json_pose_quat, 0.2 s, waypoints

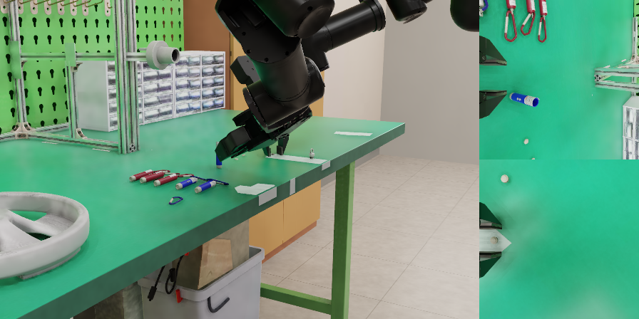R 488 -137 13, -1 0 -100, -63 -78 1, 26. L 477 89 49, 80 -21 -56, -22 -97 6, 29. Camera -173 1087 297, 51 -83 -22, -85 -53 0
{"right": {"position": [0.488, -0.137, 0.013], "rotation": [0.003, 0.942, -0.335, -0.003], "gripper": 0.026}, "left": {"position": [0.477, 0.089, 0.049], "rotation": [0.077, 0.878, -0.082, 0.465], "gripper": 0.029}}

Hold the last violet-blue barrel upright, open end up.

{"right": {"position": [0.488, -0.138, 0.013], "rotation": [0.005, 0.942, -0.336, -0.001]}, "left": {"position": [0.479, 0.077, 0.047], "rotation": [0.084, 0.857, -0.104, 0.497], "gripper": 0.030}}
